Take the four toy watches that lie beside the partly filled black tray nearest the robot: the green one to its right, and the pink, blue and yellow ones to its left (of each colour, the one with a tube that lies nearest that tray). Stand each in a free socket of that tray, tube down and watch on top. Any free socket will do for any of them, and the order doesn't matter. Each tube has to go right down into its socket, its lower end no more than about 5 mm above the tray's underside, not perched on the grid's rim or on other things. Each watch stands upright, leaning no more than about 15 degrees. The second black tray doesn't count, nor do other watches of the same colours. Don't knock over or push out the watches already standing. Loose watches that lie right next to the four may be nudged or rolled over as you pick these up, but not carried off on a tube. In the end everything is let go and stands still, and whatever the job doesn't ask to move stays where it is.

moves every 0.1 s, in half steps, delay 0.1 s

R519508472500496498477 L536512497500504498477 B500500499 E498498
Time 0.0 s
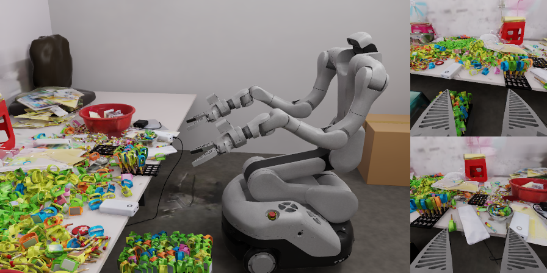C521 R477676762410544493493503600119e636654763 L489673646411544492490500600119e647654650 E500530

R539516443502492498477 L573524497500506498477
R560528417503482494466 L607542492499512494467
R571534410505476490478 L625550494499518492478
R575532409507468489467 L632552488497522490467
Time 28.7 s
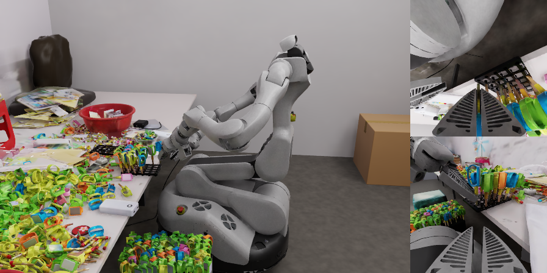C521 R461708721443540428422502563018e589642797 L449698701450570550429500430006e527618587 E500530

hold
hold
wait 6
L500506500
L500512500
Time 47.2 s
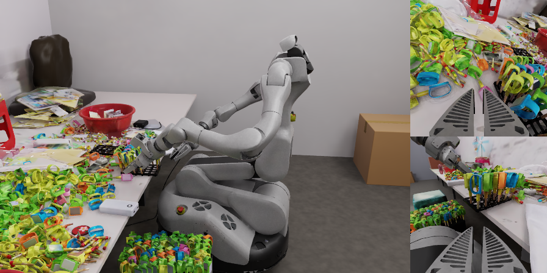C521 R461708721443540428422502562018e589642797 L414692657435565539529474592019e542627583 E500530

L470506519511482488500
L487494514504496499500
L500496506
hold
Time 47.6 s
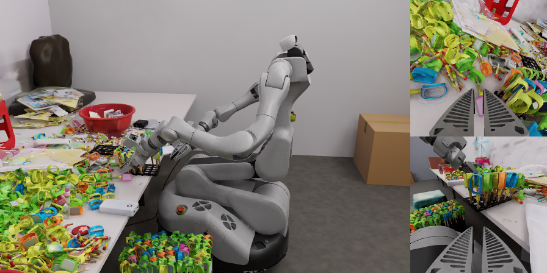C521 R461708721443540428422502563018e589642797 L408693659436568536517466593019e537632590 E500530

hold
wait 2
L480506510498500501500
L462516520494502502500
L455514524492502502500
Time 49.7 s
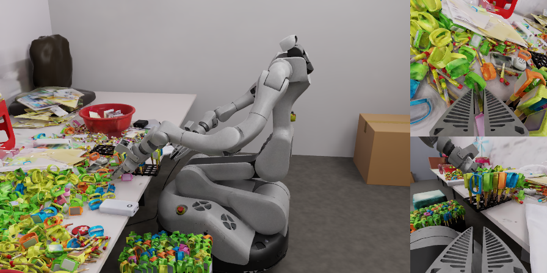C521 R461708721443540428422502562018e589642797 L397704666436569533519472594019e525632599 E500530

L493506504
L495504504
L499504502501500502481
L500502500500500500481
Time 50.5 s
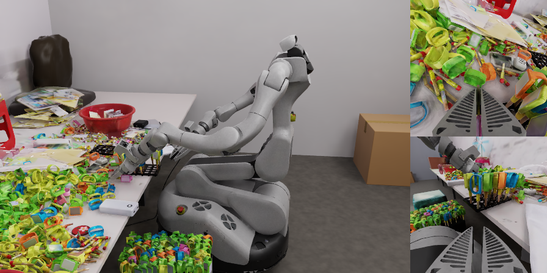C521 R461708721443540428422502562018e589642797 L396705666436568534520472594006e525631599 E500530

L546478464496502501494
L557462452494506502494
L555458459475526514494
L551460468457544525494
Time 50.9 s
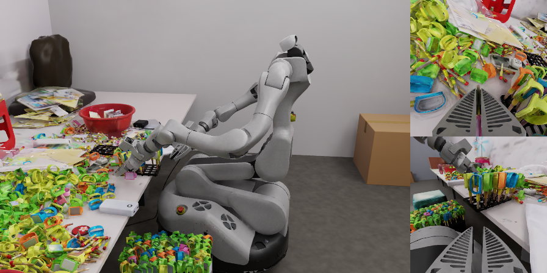C521 R461708721443540428422502562018e589642797 L404697659434567534524476594006e533629591 E500530

L548466480451554531494
L547476482452554535494
L549488490451554533494e528426454
L550498494451554533494
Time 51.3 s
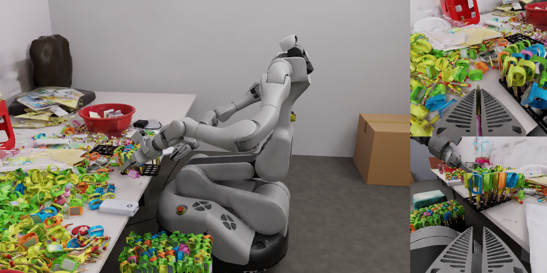C521 R461708721443540428422502562018e589642797 L412689656431563536557517580006e538614579 E500530

L550502500451554531494
L550504500451554531494
L546500499451556533494e517450487
L548506500451556531494e516462491
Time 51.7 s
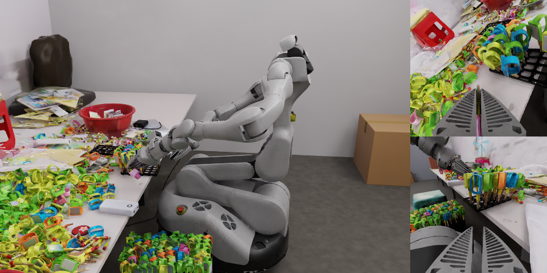C521 R461708721443540428422502562018e589642797 L419686655430558541571557541006e541600574 E500530

L557524502453552526494
L551518502452552529494
L544512502451554531494e508472498
L549522502450554529494e517494493
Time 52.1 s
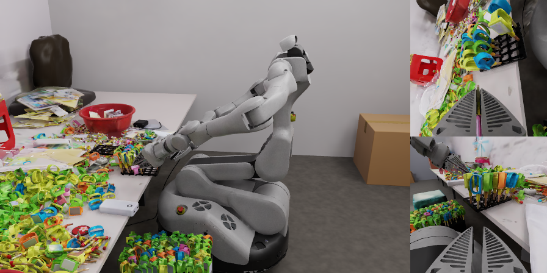C521 R461708721443540428422502562018e589642797 L426685656433556548560580490006e542591573 E500530

L551526502454552528494
L550520506454550528494
L548520509452552529494
L548520513452552529494e518514491
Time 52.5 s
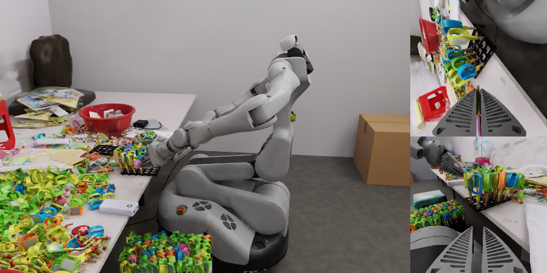C521 R461708721443540428422502562018e589642797 L434686658438558552526578444006e545590572 E500530

L542516517455552530494e516518491
L531496522458552533494
L531496528456552534494
L540510530455552532494
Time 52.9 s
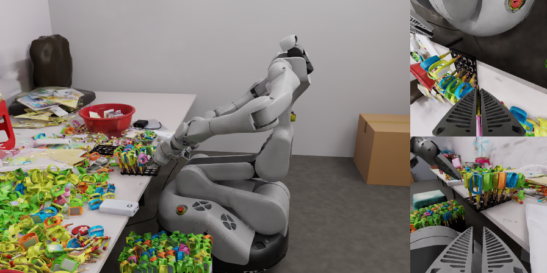C521 R461708721443540428422502562018e589642797 L441688660443563554482554418006e547590571 E500530

L542510538455552532494e494500502
L543512540453552531494e490500503
L526500553459548531494
L514502561463544530494
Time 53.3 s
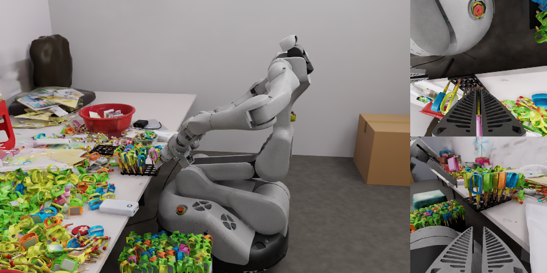C521 R461708721443540428422502562018e589642797 L450692666449569552443518420006e545590572 E500530

L479496556479526521494
L441482555492512517494e476588509
L434480546500504513494e490598507
L461492537506500505494
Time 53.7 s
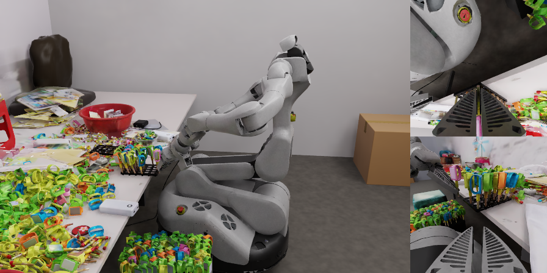C521 R461708721443540428422502562018e589642797 L450698674451572549429500429006e539597575 E500530

L486504515
L495502504e502514501
hold
hold
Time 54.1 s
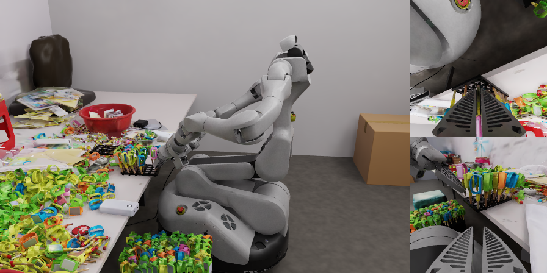C521 R461708721443540428422502562018e589642797 L446697677449570551429500429006e538605576 E500530

hold
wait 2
L499504498
L497508497
L499508498
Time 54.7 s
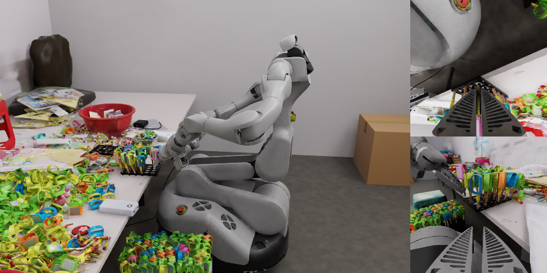C521 R461708721443540428422502562018e589642797 L446698677450570550429500429006e539606576 E500530

L498506501e513528500
L498508501e515532502
L509518504
L505510503
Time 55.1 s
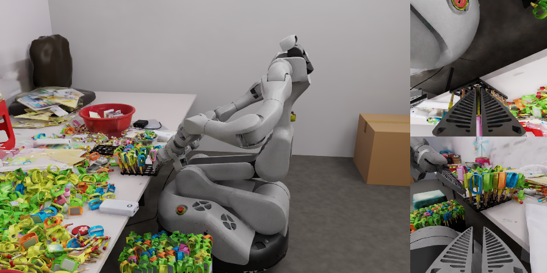C521 R461708721443540428422502562018e589642797 L446700676449570551429500429006e540609576 E500530

L500506500
L500506500
L501504502e509518502
L499502502e509520502
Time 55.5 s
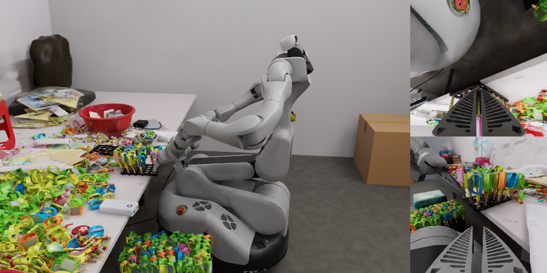C521 R461708721443540428422502562018e589642797 L446701676449570550429500429006e540610576 E500530

L505508503
L501508502
L498508501
L499508502
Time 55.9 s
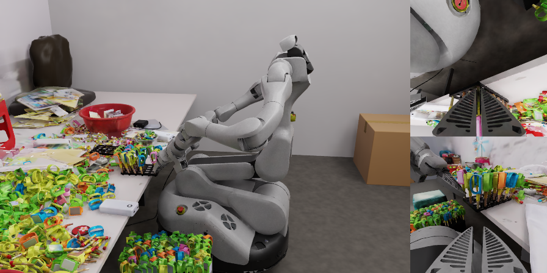C521 R461708721443540428422502562018e589642797 L446703676450570550429500429006e541613577 E500530

L499506502
L497504505
L497502503
L500500500
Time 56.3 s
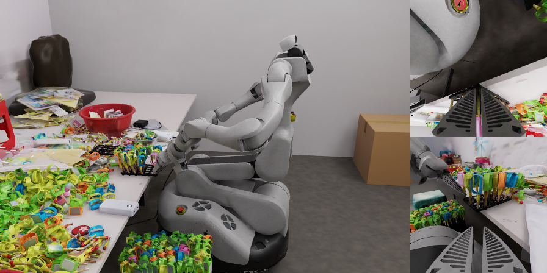C521 R461708721443540428422502562018e589642797 L446704676450570551429500429006e541614577 E500530

hold
hold
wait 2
L499500502500500500514
L499500502500500500514
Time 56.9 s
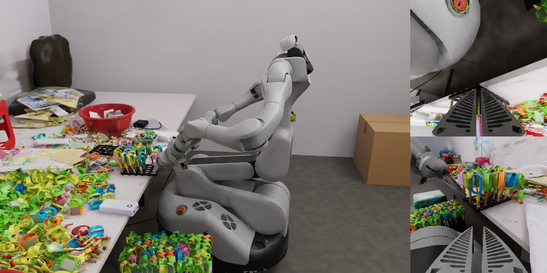C521 R461708721443540428422502562018e589642797 L446704676450570551429500429007e541614577 E500530

L500500500500500500512
L501500498
L516496483
L531494470
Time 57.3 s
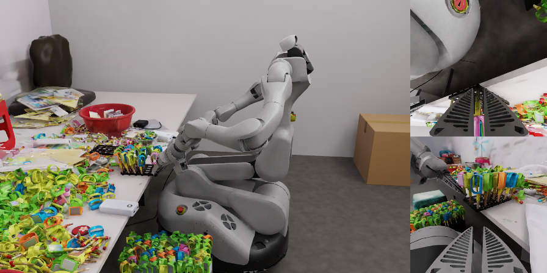C521 R461708721443540428422502562018e589642797 L446703676449570551430500429018e542613576 E500530

L554494457
L568488447e567462466
L575496451498502494511e575484470
L581512455497502490511
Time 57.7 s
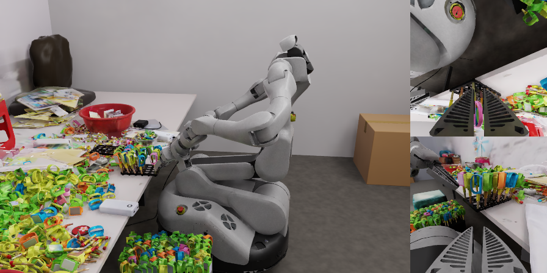C521 R461708721443540428422502563018e589642797 L451695667447568551430498429021e551605571 E500530

L563508465498500492516
L548506473498500494512
L530506487499500496506
L515508495
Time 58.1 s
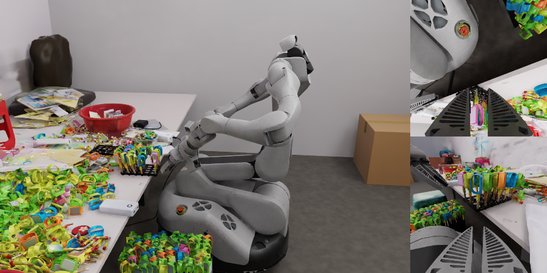C521 R461708721443540428422502563018e589642797 L460694661449570550430500429038e561604567 E500530

L504504499
hold
hold
hold
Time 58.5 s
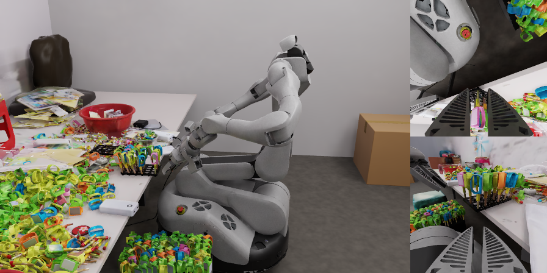C521 R461708721443540428422502563018e589642797 L462695660449570550430500429038e562604567 E500530

hold
hold
hold
hold
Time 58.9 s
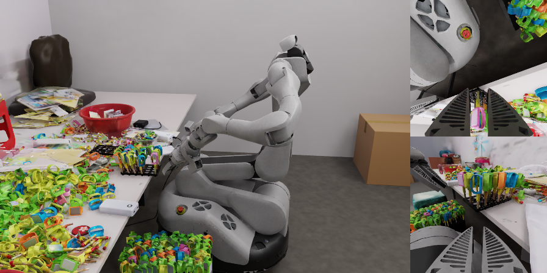C521 R461708721443540428422502563018e589642797 L462695660450570550430500429038e562604567 E500530

hold
hold
hold
hold
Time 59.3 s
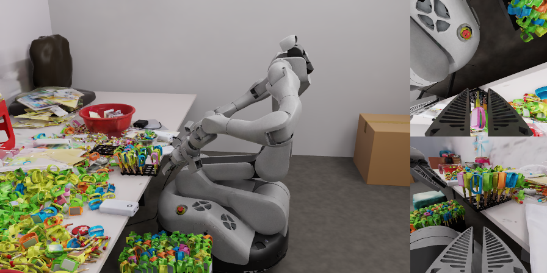C521 R461708721443540428422502563018e589642797 L462695660450570550430500429038e562604567 E500530

hold
hold
hold
hold
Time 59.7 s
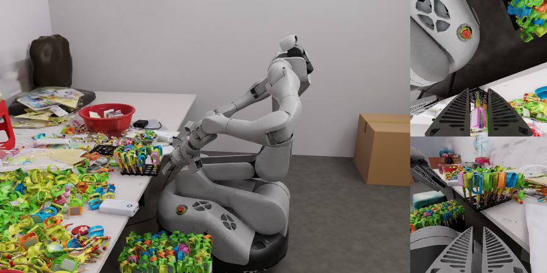C521 R461708721443540428422502563018e589642797 L462695660450570550430500429038e562604567 E500530

done
